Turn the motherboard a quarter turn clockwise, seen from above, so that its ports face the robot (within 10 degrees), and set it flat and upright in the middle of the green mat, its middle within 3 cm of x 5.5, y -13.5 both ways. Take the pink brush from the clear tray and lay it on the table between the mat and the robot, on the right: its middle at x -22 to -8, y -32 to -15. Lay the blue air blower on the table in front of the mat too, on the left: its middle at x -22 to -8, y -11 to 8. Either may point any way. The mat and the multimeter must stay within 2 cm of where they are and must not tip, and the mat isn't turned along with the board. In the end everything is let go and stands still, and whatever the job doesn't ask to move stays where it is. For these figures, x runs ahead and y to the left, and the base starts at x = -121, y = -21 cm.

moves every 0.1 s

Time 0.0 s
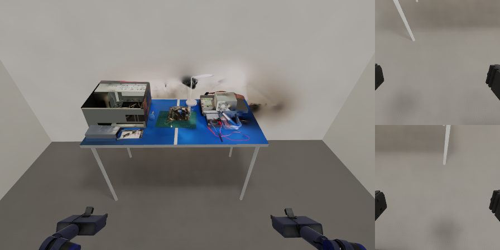C537 R610707345500573568600498502083e614651208 L397707347501574567600501498082e391650209 E500538

R492495498499497500500 L502495495499501500500 B500500502
R486490494498495499500 L503490490498501500500
R474480490496491498494 L506483482497503500494
R464473486494488497494 L509477475496504501494
R457469485493486497492 L511472468496505501493
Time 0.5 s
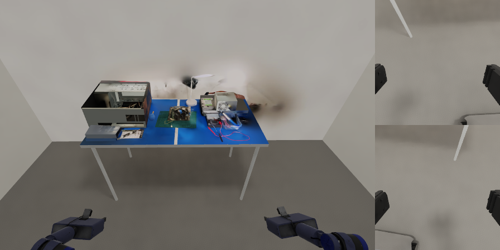C537 R596698340491579561598497518077e615651210 L401698338504577563600501492076e389649205 E500538

R453467484492484497493 L514468464495506501495
R453465485493483498491 L514467463494506501493
R453465485493484498493 L514466464494506500494
R453465484492484497492 L513466464494506500492
R453464485493484497494 L514466464495507501494
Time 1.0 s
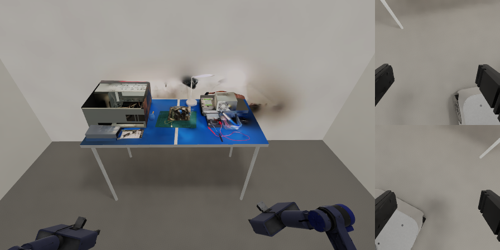C537 R569679331478588543587498549064e614650225 L409679318510584554598501480065e385647198 E500538

R457467486494486498493 L512470468495506501494
R460470487494487498494 L510474472496504501495
R470478491496490498495 L507481480497503500500
R480485495497494499500 L504488486498502500500
R492493497498497499500 L501494494
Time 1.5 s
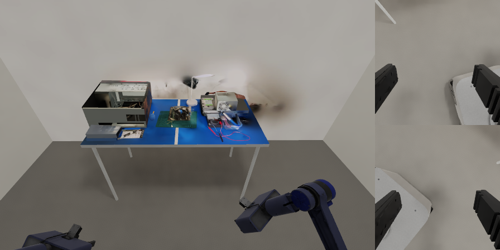C537 R552667327473591530576501565057e607648240 L415669307514586548596500472059e384647197 E500538

R499498499 L500498499
hold
R502501499
R502501499
hold
B505500499
B510500498
B515500497
B518499496
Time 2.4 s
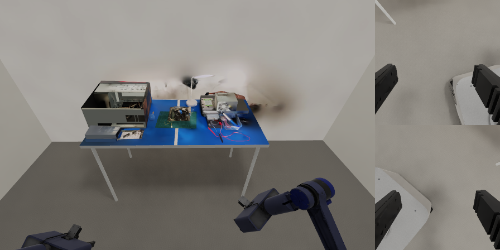C537 R552666327473591530576500565057e607648241 L415668306514587548596500472059e384647197 E500538

B519499496
B519499496
B519499497
B519499497
B519499497
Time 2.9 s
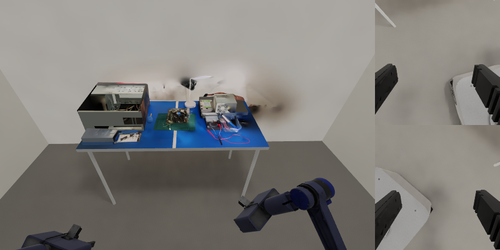C537 R552666327473591530576500565057e607648241 L415668306514587548596500472059e384647197 E500538

B519498496
B519498496
B519498496
B519498497
B519498497
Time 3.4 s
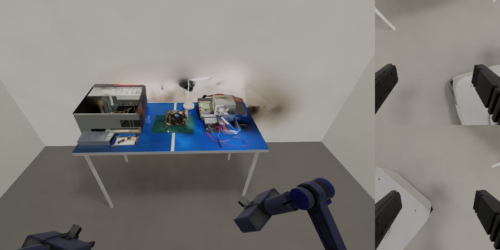C537 R552666327473591530576500565057e607648241 L415668306514587548596500472059e384647197 E500538

B519498496
B519498496
B519499496
B518499496
B518499497
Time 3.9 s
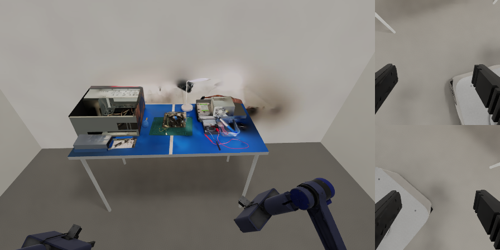C537 R552666327473591530576500565057e607648241 L415668306514587548596500472059e384647197 E500538

B518498497
B519498497
B519498496
B519498496
B519498496
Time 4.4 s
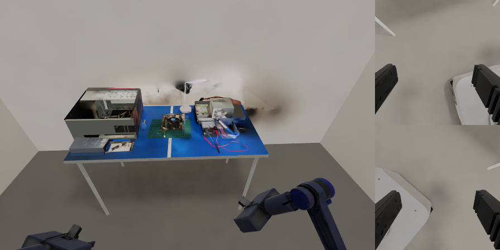C537 R552666327473591530576500565057e607648241 L415668306514587548596500472059e384647197 E500538

B519498496
B519498496
B519498497
B519498497
B519498497
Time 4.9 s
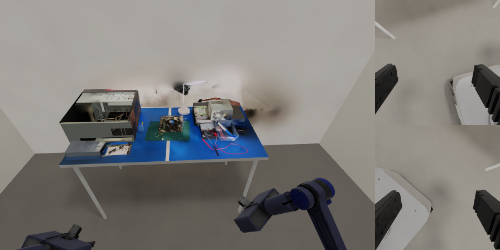C537 R552666327473591530576500565057e607648241 L415668306514587548596500472059e384647197 E500538

B519499496
B519499496
B519499496
B519498496
B519498497
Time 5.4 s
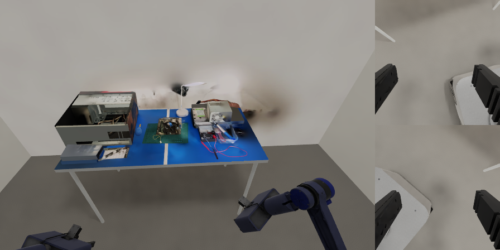C537 R552666327473591530576500565057e607648241 L415668306514587548596500472059e384647197 E500538

B519498497
B519498496
B518498496
B518498496
B518498496
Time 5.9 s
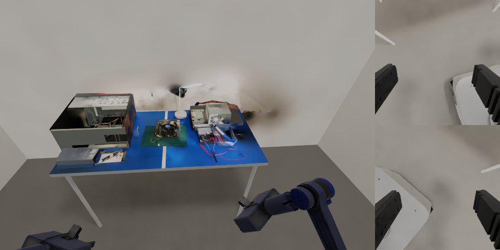C537 R552666327473591530576500565057e607648241 L415668306514587548596500472059e384647197 E500538

B519498497
B519498497
B519499496
B519499496
B519499496
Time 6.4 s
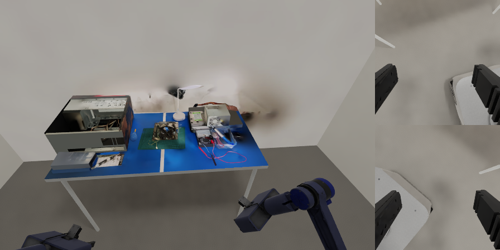C537 R552666327473591530576500565057e607648241 L415668306514587548596500472059e384647197 E500538

B519498496
B519498497
B519498497
B519498497
B519498496
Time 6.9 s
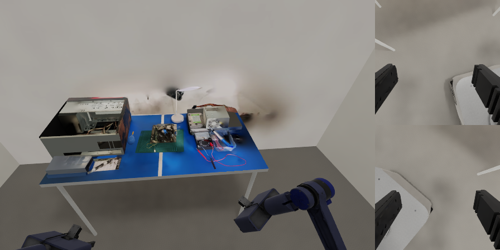C537 R552666327473591530576500565057e607648241 L415668306514587548596500472059e384647197 E500538

B519498496
B519498496
B519498496
B519498496
B519499497
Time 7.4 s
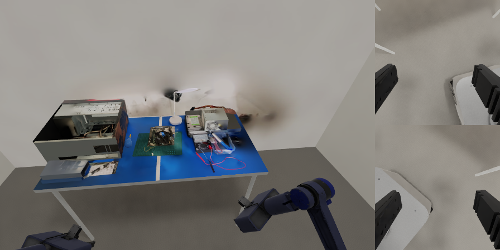C537 R552666327473591530576500565057e607648241 L415668306514587548596500472059e384647197 E500538

B519499497
B519499496
B519498496
B519498496
B519498497
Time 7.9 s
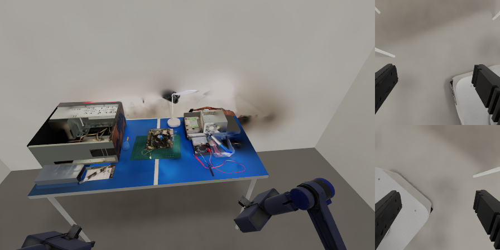C537 R552666327473591530576500565057e607648241 L415668306514587548596500472059e384647197 E500538

B519498497
B519498496
B518498496
B518498496
B518499496
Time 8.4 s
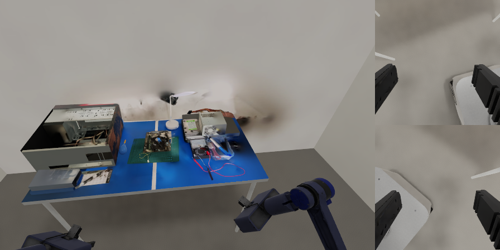C537 R552666327473591530576500565057e607648241 L415668306514587548596500472059e384647197 E500538

B519499497
B519499497
B519498496
B519498496
B519498496
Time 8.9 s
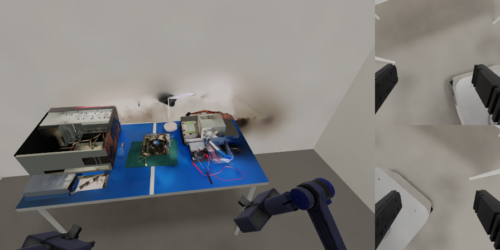C537 R552666327473591530576500565057e607648241 L415668306514587548596500472059e384647197 E500538

B519498496
B519498497
B519498497
B519498497
B519499496
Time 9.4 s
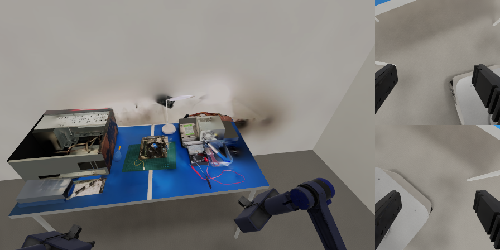C537 R552666327473591530576500565057e607648241 L415668306514587548596500472059e384647197 E500538

B519499496
B519499496
B519498496
B519498496
B519498496
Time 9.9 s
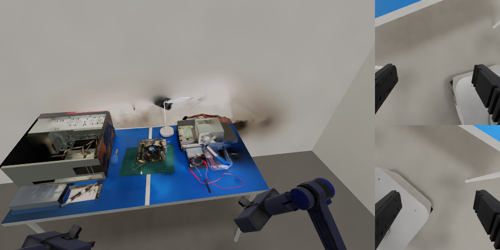C537 R552666327473591530576500565057e607648241 L415668306514587548596500472059e384647197 E500538

B519498497
B519498497
B519498497
B519499496
B519499496
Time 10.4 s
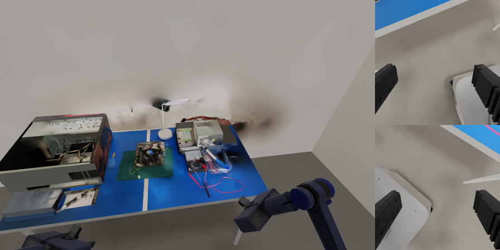C537 R552666327473591530576500565057e607648241 L415668306514587548596500472059e384647197 E500538

B519499496
B519498496
B519498497
B519498497
B519498496
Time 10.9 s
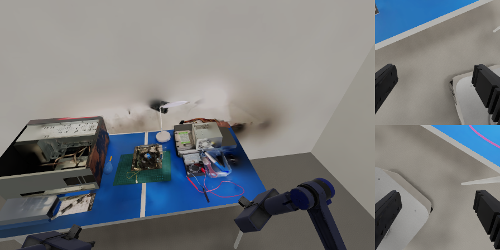C537 R552666327473591530576500565057e607648241 L415668306514587548596500472059e384647197 E500538

B519498496
B519498496
B519499497
B519499496
B519499496
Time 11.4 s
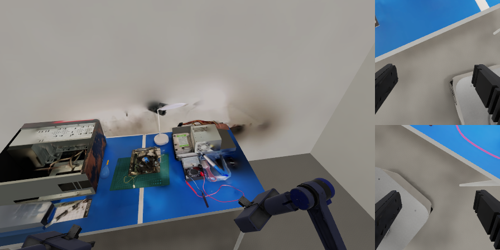C537 R552666327473591530576500565057e607648241 L415668306514587548596500472059e384647197 E500538

B519498497
B519498497
B519498496
B519498496
B519499496
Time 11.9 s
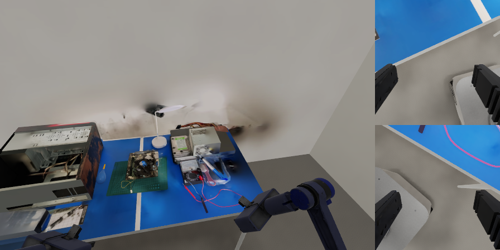C537 R552666327473591530576500565057e607648241 L415668306514587548596500472059e384647197 E500538

B519499496
B519499497
B519498497
B519498497
B519498496
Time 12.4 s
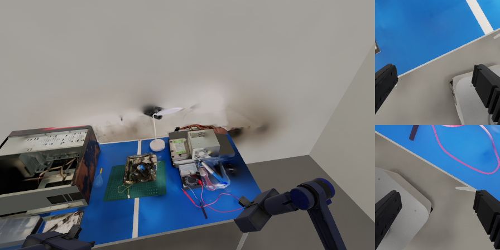C537 R552666327473591530576500565057e607648241 L415668306514587548596500472059e384647197 E500538

B519498496
B519498496
B519498496
B519499496
B519499496
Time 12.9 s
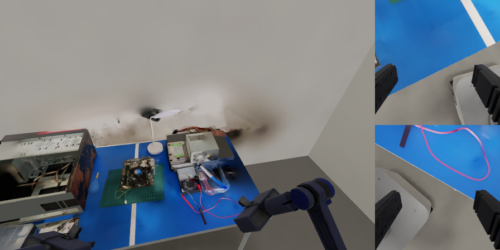C537 R552666327473591530576500565057e607648241 L415668306514587548596500472059e384647197 E500538

B519499497
B519498497
B519498497
B519498496
B519498496
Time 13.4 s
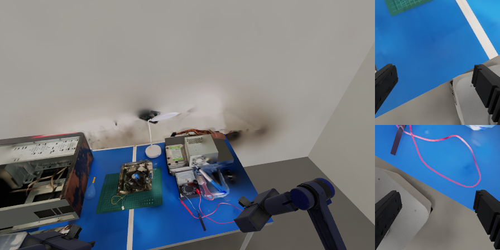C537 R552666327473591530576500565057e607648241 L415668306514587548596500472059e384647197 E500538

B519499496
B519499496
B519499497
B519498497
B519498496
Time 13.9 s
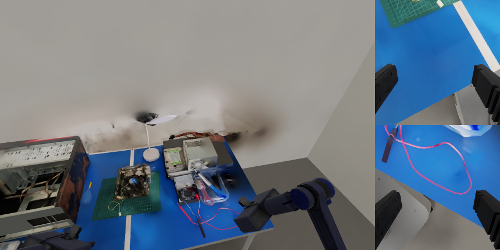C537 R552666327473591530576500565057e607648241 L415668306514587548596500472059e384647197 E500538

B519498496
B514499497
B509499499
hold
hold
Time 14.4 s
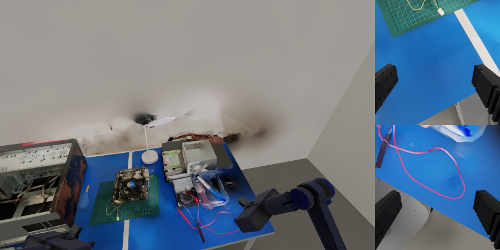C537 R552666327473591530576500565057e607648241 L415668306514587548596500472059e384647197 E500538

hold
hold
E580592
E580592
E532544
E504508
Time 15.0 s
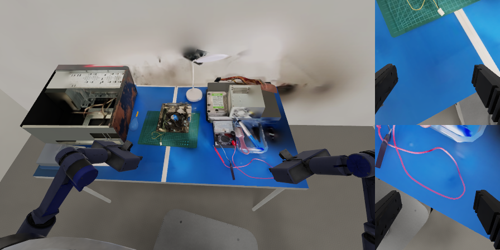C555 R577659309482591536590500543057e607640212 L439661326526587543585500448059e381640229 E516556

hold
hold
R498502503500501500500 L499502505501497501500
R496503505499503500500 L498503510502494502500
R493503509498504500500 L497505518505490504500
R490504513497505500500 L495507525507486506500
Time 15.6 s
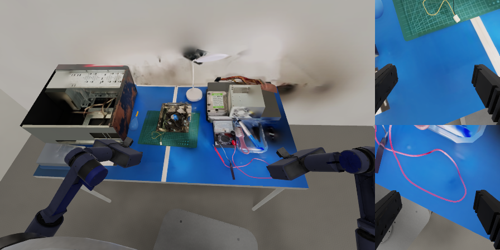C555 R575661312485592535592501538057e603640215 L437663333516585550591507459059e385640230 E516556

R488505517496507499500 L495508530508483507500
R486506519496508499500 L495508533509482508500
R482507522495509499500 L495508534509482509500
R480508525494510499500 L494508534509481508500
R480507526494510499500 L495508534510481508500
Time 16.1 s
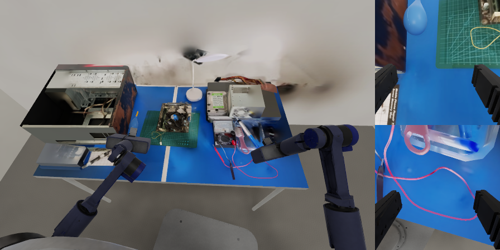C555 R567665323492596527598502521057e591635228 L433668351482575564597526497059e400643237 E516556

R481507526494510498500 L495508534510481508500
R482506524495509498500 L495507534509481508500
R483506521496509499500 L495507534509481509500
R487505517497507500500 L495506532508483508500
R489503514497505500500 L496505529507486507500
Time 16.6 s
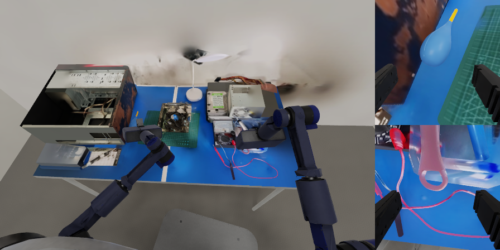C555 R559668333498598520600501506057e581627240 L431672367452560563587536532059e414642252 E516556

R492503510497504499500 L498503521506490505500
R494502508498503499500 L499501514504493503500
R497501504 L499500507502496501500
hold
hold
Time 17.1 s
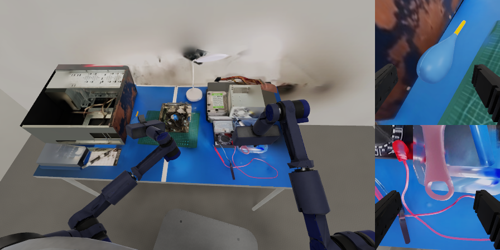C555 R557670337500599517600500501057e577623245 L430673374441554561581538545059e419641260 E516556

hold
R500502499497502501500 L497506501499501502500
R500505498493505501500 L493511503498503503500
R500508496488508501500 L490514506498504504493
R499510495484510502500 L487518508498503504493
R498510496486509501500 L488515509498502503500
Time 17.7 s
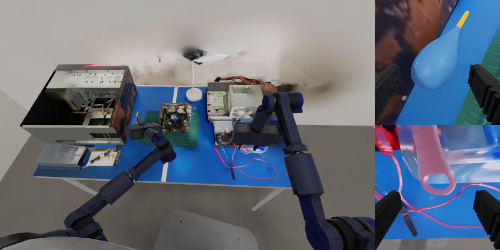C555 R557674335499600498599501487057e575616252 L425680376441552562581544540053e416641261 E516556

R499509497490507501500 L490510508
R499513497494503501500 L493507507
R499517498 L494506506
R500514500 L495504505
R501511501 L496503504
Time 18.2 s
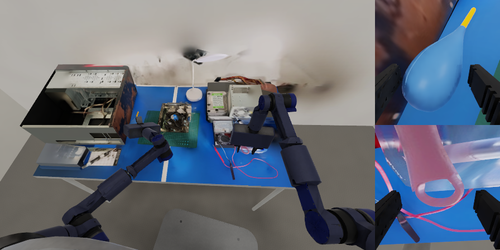C555 R556680334498599490599501483057e574612256 L422683379441552562580545539053e414641263 E516556

R500508502 L497503503
R500506502 L497502503
R500503501500501500460 L498501501500500500460
R500500500500501500460 L500501500500500500460
R500500500500500500460 L500501500500500500461
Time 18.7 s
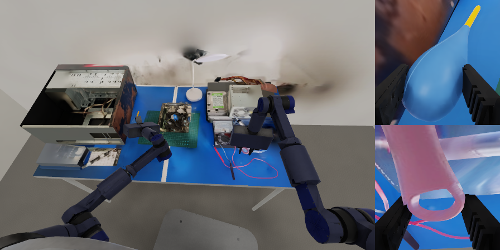C555 R556683334498599490598501482036e574612256 L421684380441552562580545539039e413641264 E516556

R500501500500500500465 L500500500500500500462
R500500500500500500465 L500500500500500500462
R500500500500500500465
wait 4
R500491499 L503493498
R500482498 L506487495
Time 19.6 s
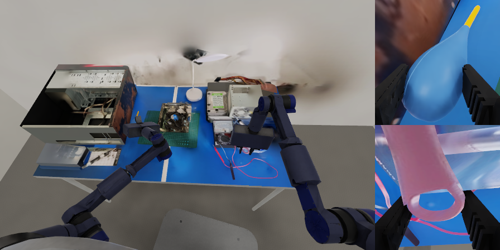C555 R557680334497599490598501482036e574612256 L421682380441552562580545539039e413641263 E516556

R496475496500498500490 L511480490
R492470494501496500490 L514473485500502500490
R481480491502491500490 L512479476500506500490
R471492489502487501490 L509488468500508500490
R460498485503482501490 L507496456500512500490
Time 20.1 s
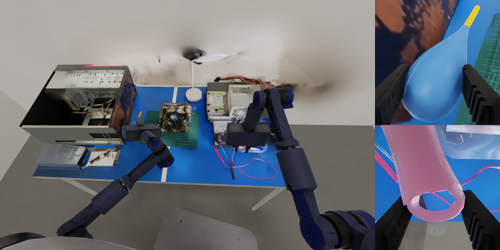C555 R547670330499600493600501498036e570614253 L428671368448552568584544531039e410642251 E516556

R452501483505478501490 L506501448500516500490
R448502482505477501490 L504504445499517500490
R449502482504477501490 L504503444499517500490
R450502482504477501490 L504502445499516500490
R451502483504478501490 L504502446499516500490
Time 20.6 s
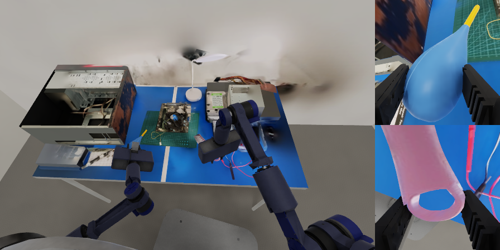C555 R523671322499600500593501538036e563616246 L431671342470552580590544505039e390640223 E516556

R460512486503483501490e496501496 L503508455499513501490
R468521489503487501490e500501498 L502514464500510501490
R482526494502492500490 L501517477500506500490
R490528498500497500490 L499520486499503501490
R495523499 L500517493
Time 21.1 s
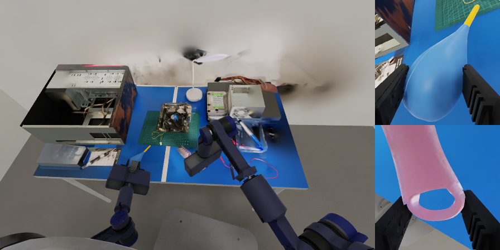C555 R508683317497600504582500557036e561616244 L432679325483552584589544491039e375633212 E516556

R497517499 L500514497
R498513500 L500510498
R499510499 L500507499
R499507499e506500504 L500506499
R499505500e506499505 L500505499
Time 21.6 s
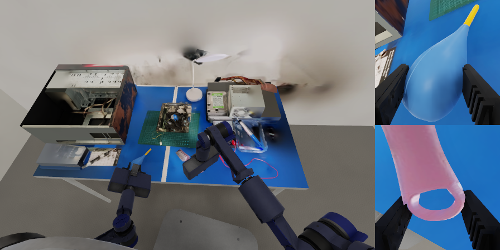C555 R506688317496600503582501557036e561616245 L432683324483552583589544490039e375633212 E516556

R500503501501500500515 L500502499500500500514
R500501500500500500515 L500501500500500500514
R500500500500500500511 L500500500500500500509
hold
hold
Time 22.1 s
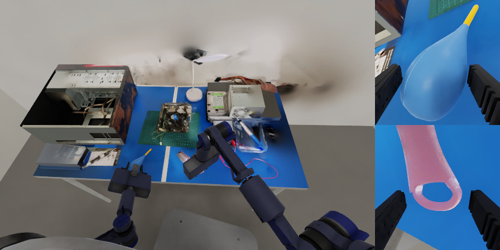C555 R506689317497600504582501557050e562617245 L432684324483552583589544490052e375632211 E516556

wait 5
R501491499 L501491497
R502482497 L501482494
R508470495501501501500 L503472492499500499500
R514460494503502502500 L506464492498499498500
R529463491509505504500 L512473506493498496500
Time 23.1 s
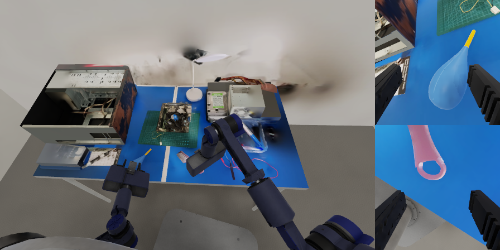C555 R511673316494599509584500554050e567621241 L435671322483555582589543489052e379633211 E516556

R542468487513508507500 L517484520488497495500
R545476485513508508500 L525489537483495492500
R543478487513508507500 L532492548479495490500
R533484490509506505500 L536491552479494488500
R522490493506504503500 L536491553478494488500
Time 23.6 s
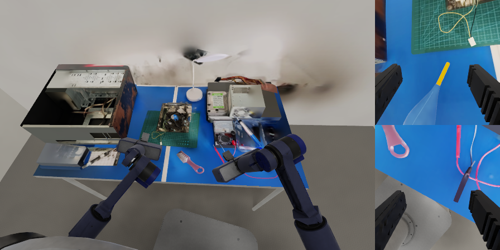C555 R531661309485594532590499543050e585635225 L448667343487583554596525485052e412641238 E516556

R511496496503502502500 L536490554478495489495
R502500499 L536488554478495489495
L536490555479495490500
L536491556479496492500
L532494553482497495500
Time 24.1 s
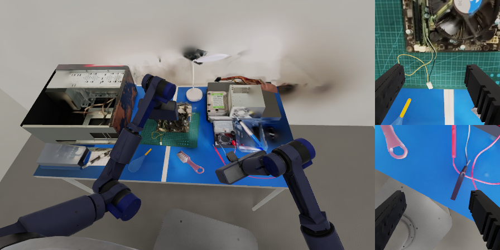C555 R533660309484593534591500542050e587636223 L466665371499599514599503488048e437627285 E516556

L529496550486498498500
L520499537491500499500
L513498526495500500500
L506500511497500500500
L502497504
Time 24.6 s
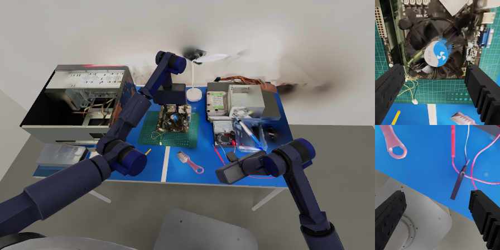C555 R533660309484593534591500542050e587636223 L474665385500600500599500489047e442610306 E516556

hold
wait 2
L500511499500499501500
L500521499
L500522499
L500521500499499500500
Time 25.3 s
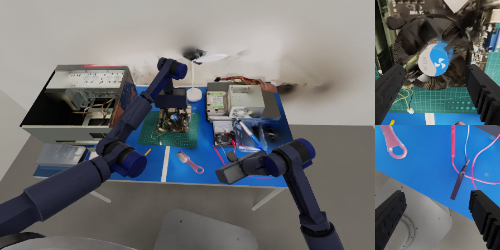C555 R533660309484593534591500542050e587636223 L475673385500600500599500490047e442611305 E516556

L500517500
L500511500
L500508499
L500507499
L500504500500500500460
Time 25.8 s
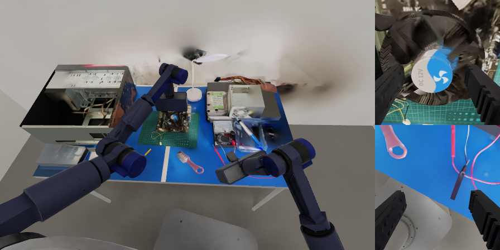C555 R533660309484593534591500542050e587636223 L475678385499600500600501490040e441611305 E516556

L500501500500500500460
L500499499500500500466
L500500499500500500470
L500500500500500500469
L500500500500500500469
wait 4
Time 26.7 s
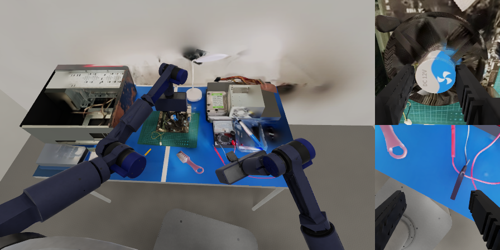C555 R533660309484593534591500542050e587636223 L474678385499600500600501490031e441611305 E516556

L501490500
L501480500
L500478500500503500490
L499480500500506500490
L497489499500511499490
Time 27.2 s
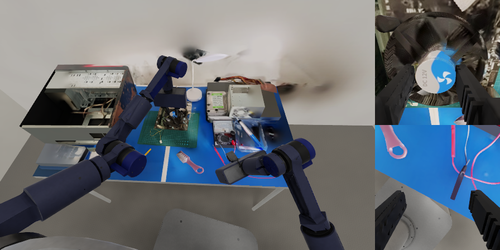C555 R533660309484593534591500542050e587636223 L474669384499600499599500483031e441611305 E516556

L495496499500517499490
L493500498500520500490
L493500498500521500490
L492500497500521500490
L493500497500522500490
